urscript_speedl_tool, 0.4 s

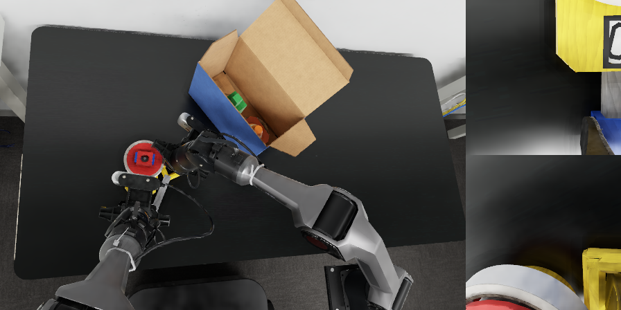R 58 833 191, -25 96 11, 86 28 -43, 0. L -14 830 73, 1 97 24, 99 1 -11, 27. Camera 850, 24 94 25, 97 -25 0

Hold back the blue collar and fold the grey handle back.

speedl(in_tool([0.001, 0.003, -0.006, 0.00, 0.00, 0.00]), a=5) # right
rq_move(255) # right
speedl(in_tool([0.001, -0.001, 0.001, 0.00, 0.00, 0.00]), a=5) # left
rq_move(255) # left
